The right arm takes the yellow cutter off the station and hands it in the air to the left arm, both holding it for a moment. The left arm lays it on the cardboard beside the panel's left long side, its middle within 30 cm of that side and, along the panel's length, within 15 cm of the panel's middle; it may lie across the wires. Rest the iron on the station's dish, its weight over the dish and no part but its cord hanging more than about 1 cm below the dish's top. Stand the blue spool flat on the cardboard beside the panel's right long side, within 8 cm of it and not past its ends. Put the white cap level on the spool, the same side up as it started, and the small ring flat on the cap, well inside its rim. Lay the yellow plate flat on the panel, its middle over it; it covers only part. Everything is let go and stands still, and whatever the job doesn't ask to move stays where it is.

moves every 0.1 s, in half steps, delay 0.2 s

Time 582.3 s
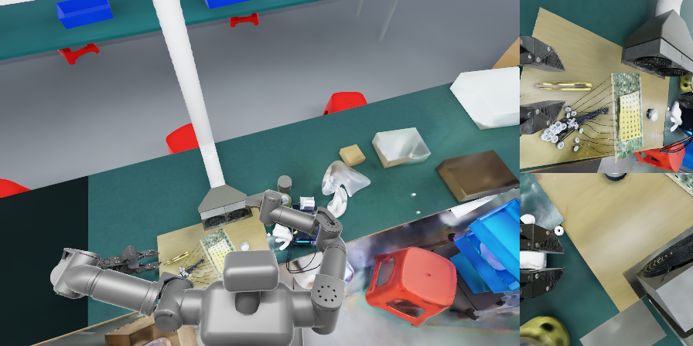C559 R512845386498600501533500595022e565758335 L382828333563571532545500411043e363714291

R503492486502546500500e496460520
R501486484502552500500e495482510
R498486480500556500500e496510496
R498488478500560500500
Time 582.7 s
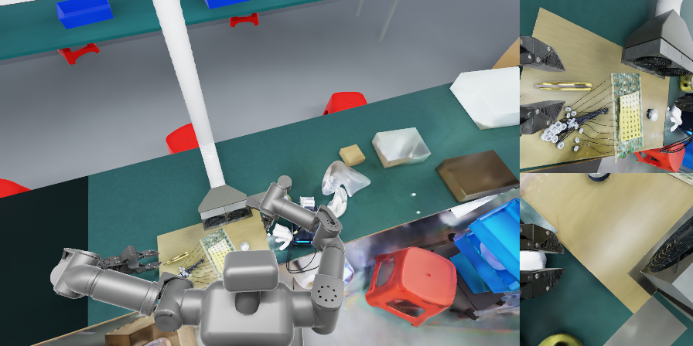C559 R512847381497600501551501586022e563758336 L382828333563571532545500411043e363714291

R498492472498560500500
R500498468496558500500
R504500474496546500500e533506488
R512504477496538498500e539492493
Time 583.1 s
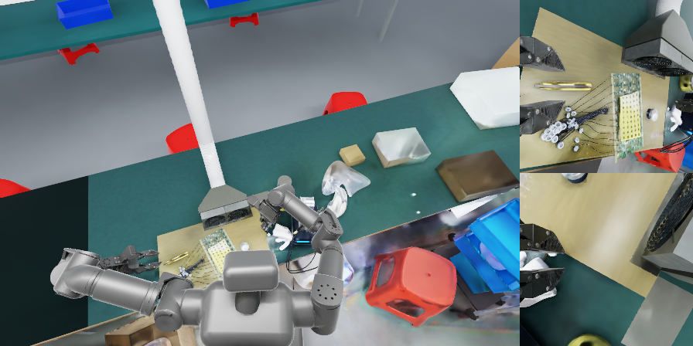C559 R510845378497600504572499569022e564760334 L382828333563571532545500411043e363714291

R521504490500526494500
R505504486500522498500
R503506484500520500500
R503506484498518500500
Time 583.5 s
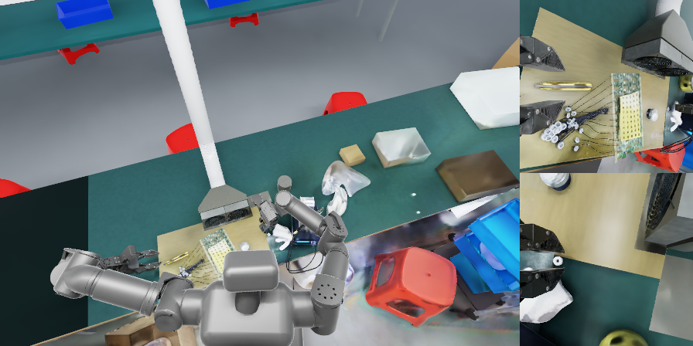C559 R511845375498600503587500548022e569762332 L382828333563571532545500411043e363714291

R503502490498512500500
hold
hold
hold
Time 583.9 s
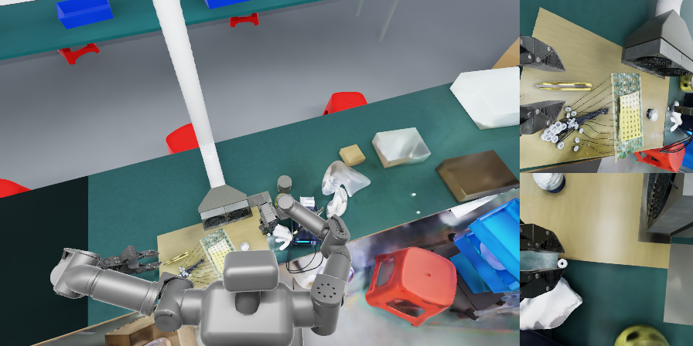C559 R511846373499600502592500539022e571764330 L382828333563571532545500411043e363714291

hold
R500516500
R500526500
R500528496
R500522496
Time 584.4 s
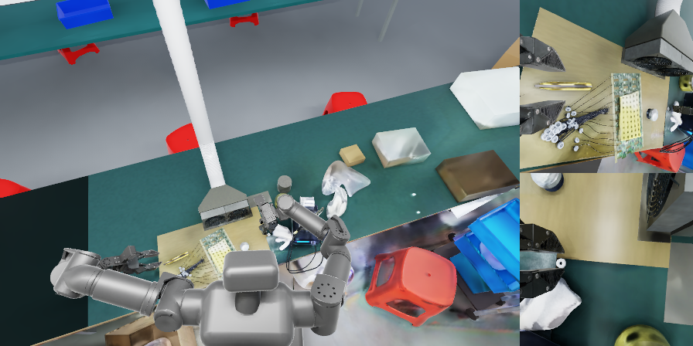C559 R511847373499600503592500539022e571764330 L382828333563571532545500411043e363714291

R500514496
R500512498
R500514498
R500516498
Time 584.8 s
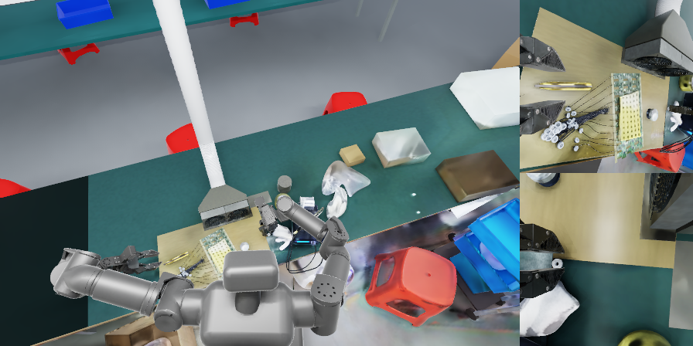C559 R511851373499600502592500538022e570766329 L382828333563571532545500411043e363714291

R500514496
R500514496
R500514496
R502512494
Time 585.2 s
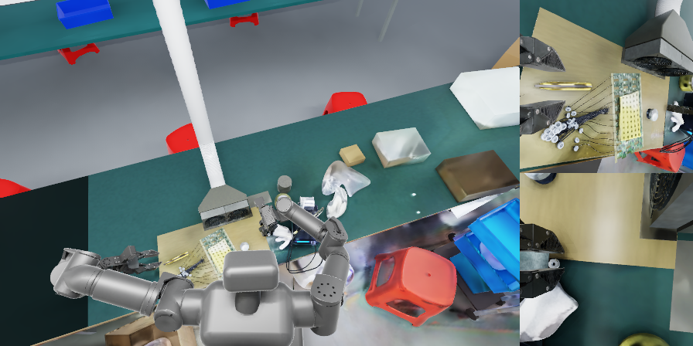C559 R511853373498600503592501539022e570766329 L382828333563571532545500411043e363714291

R504510494
R504506496
R504506496
R504506496
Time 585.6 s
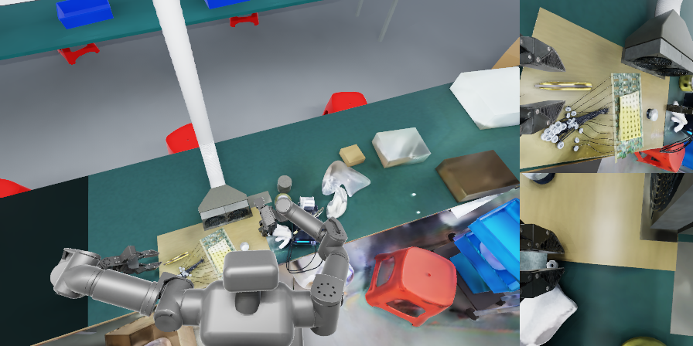C559 R510854373498600503592501539022e569766329 L382828333563571532545500411043e363714291

R504506496
R504506496
R504506496
R504504496
R504504496
R504504496
R504504496
R504504496
R504504496
R504504494
R504504494
R504504494
R504504494500498498487
R504504494500498498487
R502504494498500500491
R498504494498500502495
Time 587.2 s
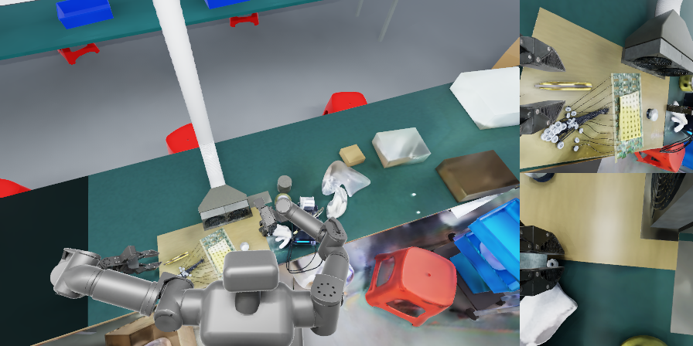C559 R511854373499600503592499539017e569766329 L382828333563571532545500411043e363714291

R498504494498500502495
R498504494498500500495
R498504494498500500505
R498502494
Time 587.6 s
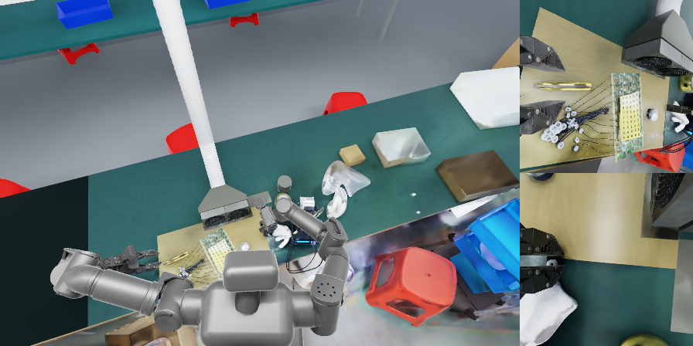C559 R511854373499600503592500539014e569766329 L382828333563571532545500411043e363714291

R498502494
R498504494
R498504494
R498502494
R498502494
R498504494
R498504494
R498502494
R498502494
R498504494
R498504494
R498494494
R498486494
R496474496
R494466502
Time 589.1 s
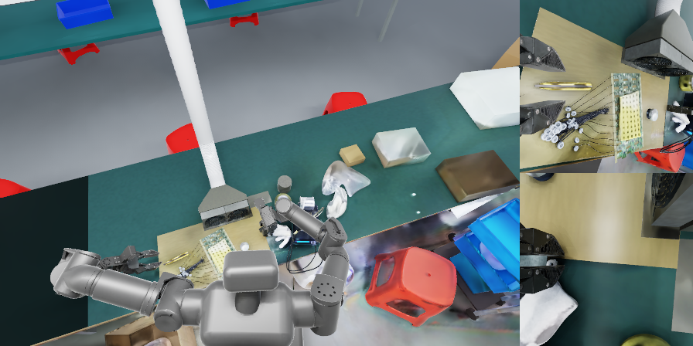C559 R511854373500600503592499538015e569766329 L382828333563571532545500411043e363714291

R492456505
R491448507
R491464509
R493482512e505484508
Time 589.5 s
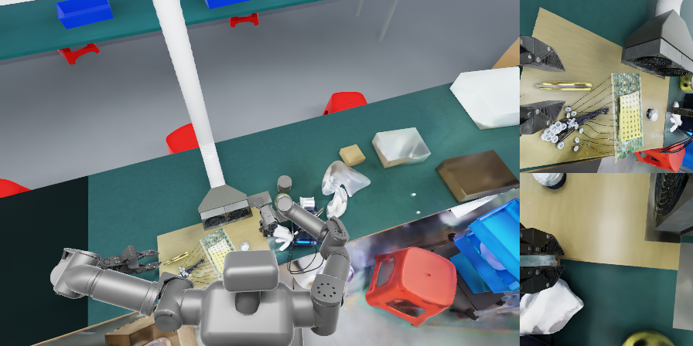C559 R511848371500600501592500539015e571765329 L382828333563571532545500411043e363714291

R495490508e506488506
R497490508
R494492506
R494492506
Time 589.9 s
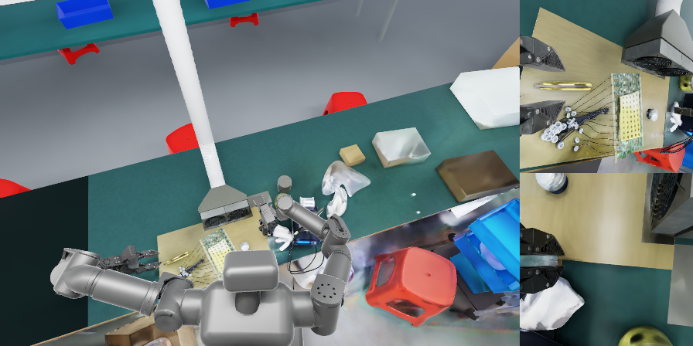C559 R511846371500600502592500539015e572763330 L382828333563571532545500411043e363714291

R496492506
R496494504
R498498502
hold
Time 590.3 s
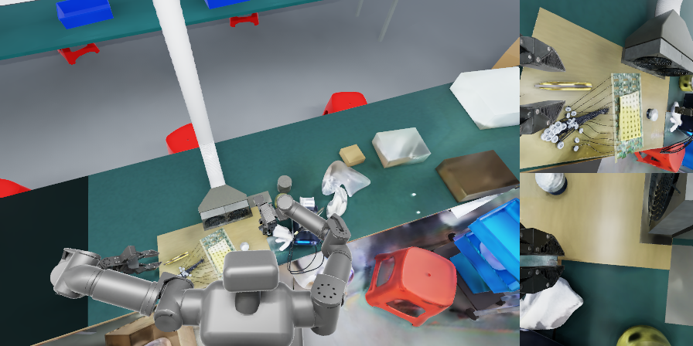C559 R511845372499600502592500539015e572763330 L382828333563571532545500411043e363714291

hold
R475496488
R452494476
R437496461
R439498459e479496510
R437496459e477488514
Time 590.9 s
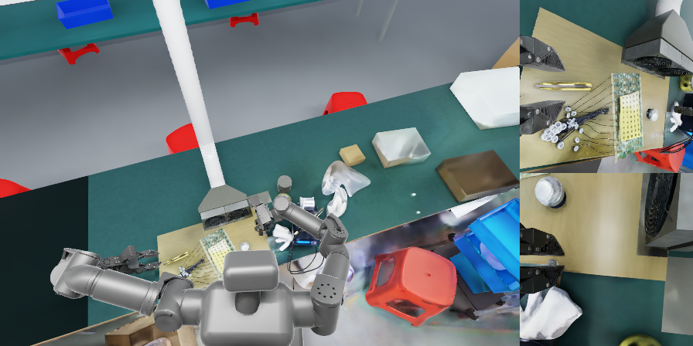C559 R504843370499600503592500538015e569763331 L382828333563571532545500411043e363714291

R465496479
R464496477
R454496472
R445496464e473482516
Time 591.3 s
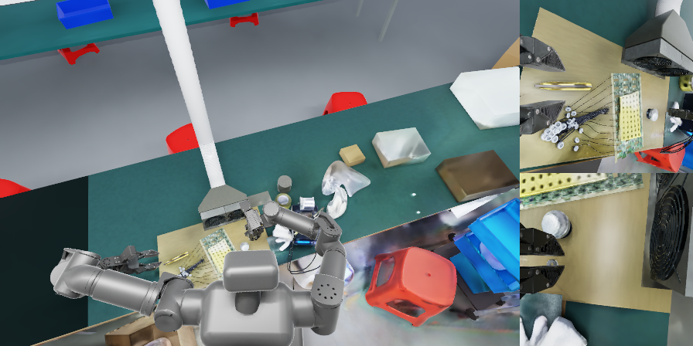C559 R493842363499600503592500538015e565763333 L382828333563571532545500411043e363714291

R458500471e478472520
R475506488
R479514488
R485518487
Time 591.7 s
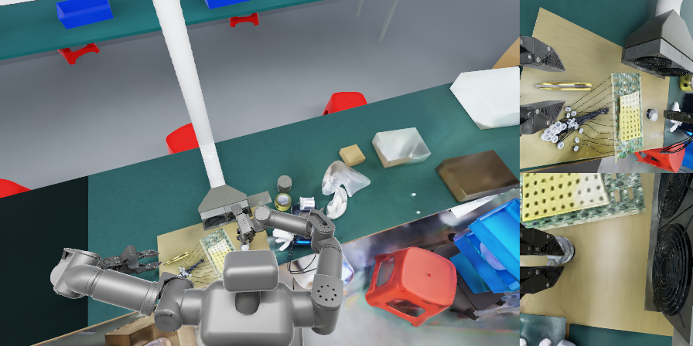C559 R484841358499600502592501539015e560761335 L382828333563571532545500411043e363714291

R489516489e489484509
R491514489e491476513
R498506500
R498510498
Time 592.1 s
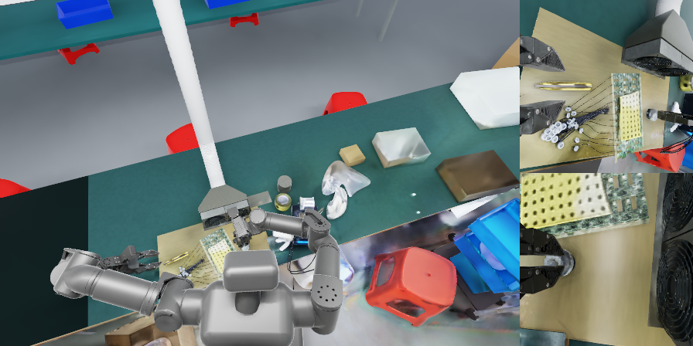C559 R480844356498600502592501538015e557760336 L382828333563571532545500411043e363714291

R500514498
R504516500
R502516498e498490506
R502510498e498488506
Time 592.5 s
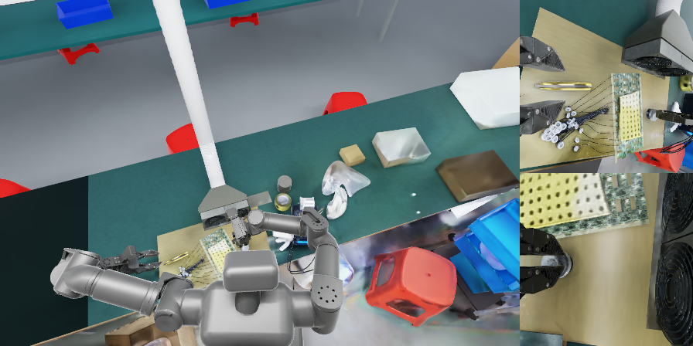C559 R479846356499600503592500539015e556758337 L382828333563571532545500411043e363714291

R506502502
R504502500
R504502500
R504502500
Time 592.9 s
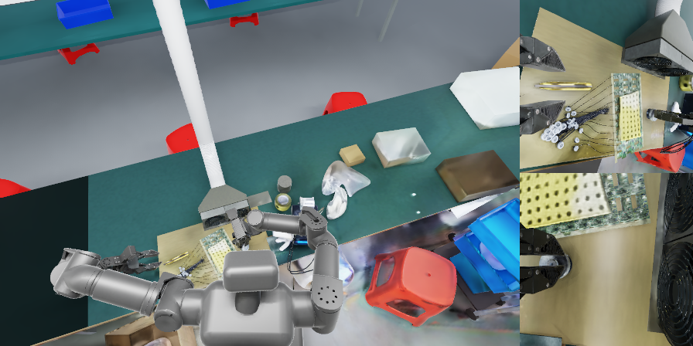C559 R479847355499600502592500539015e555757337 L382828333563571532545500411043e363714291

R504502500
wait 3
R500500500502500500515
R500500500502500500515
R500500498500500500512
R500502498500500500505
hold
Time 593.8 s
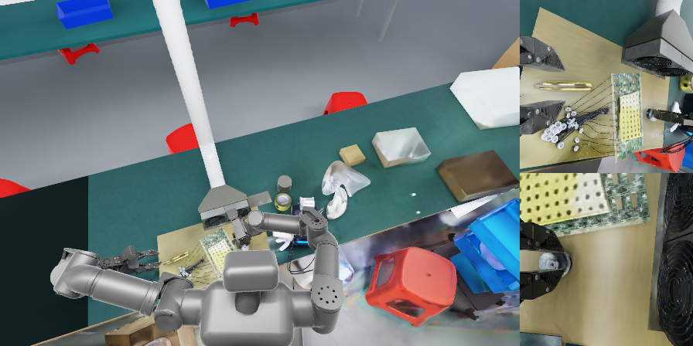C559 R479847356499600503592500539026e555757337 L382828333563571532545500411043e363714291

hold
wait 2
R500476500
R500452500
R500426500512500505500
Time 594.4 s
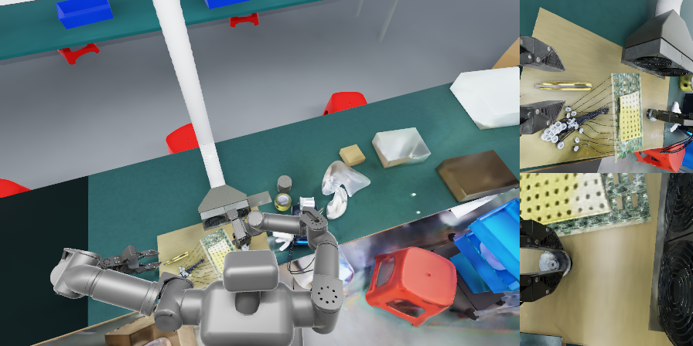C559 R480847355499600503592500539029e556757337 L382828333563571532545500411043e363714291

R503414492523500510500
R504422480527498514500e562468499
R506434478529498514500e556468498
R509450485523498508500
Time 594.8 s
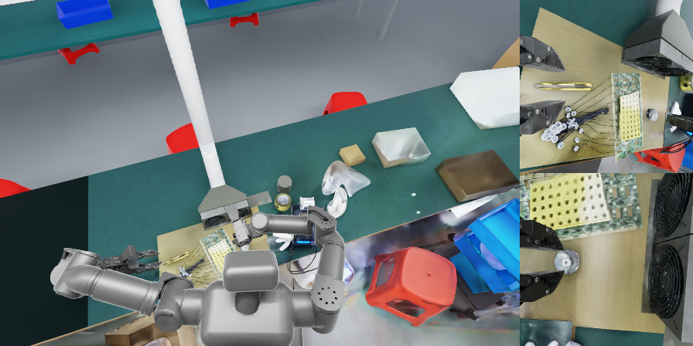C559 R480833354495599513592499538029e563754337 L382828333563571532545500411043e363714291

R505464484516498507500
R503482492510498505500
R502494496e504484504
Re498484506
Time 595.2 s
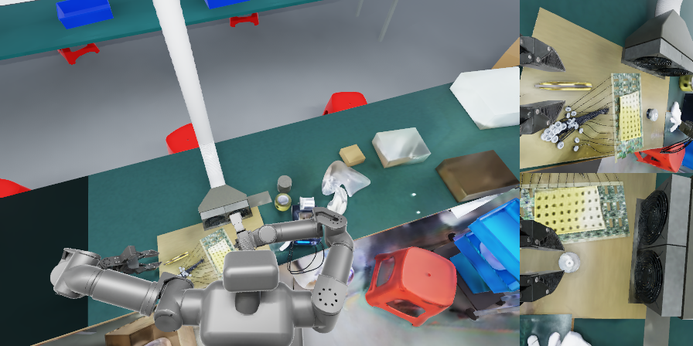C559 R481824351489595528592500539029e571750337 L382828333563571532545500411043e363714291

R500496504
hold
hold
hold
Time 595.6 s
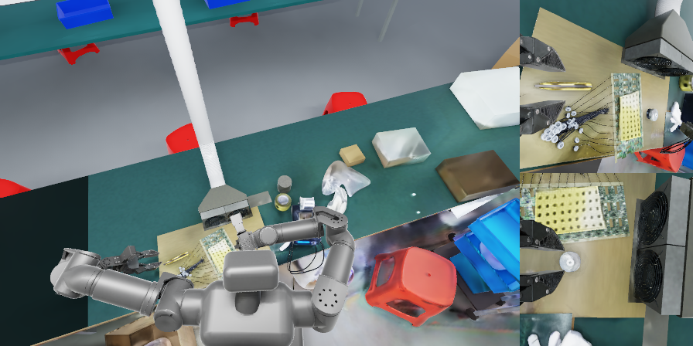C559 R482824351488595529592499539029e572749337 L382828333563571532545500411043e363714291

hold
hold
hold
hold
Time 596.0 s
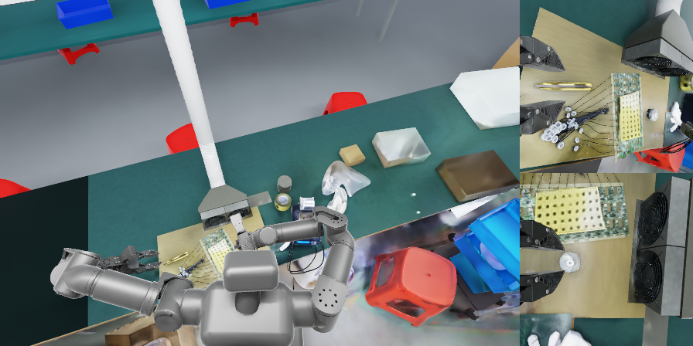C559 R482823351488595529592500539029e572749337 L382828333563571532545500411043e363714291

hold
hold
hold
hold
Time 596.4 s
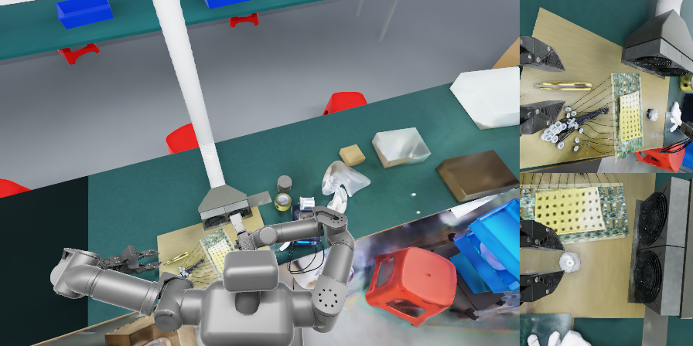C559 R482823351488595529592500539029e572749337 L382828333563571532545500411043e363714291

hold
hold
hold
hold
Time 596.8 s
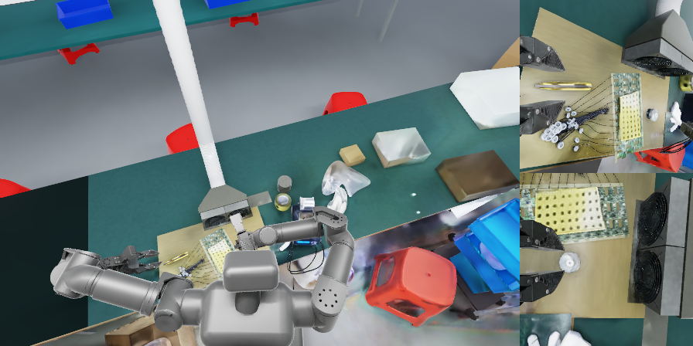C559 R482823351488595529592500539029e572749337 L382828333563571532545500411043e363714291

done
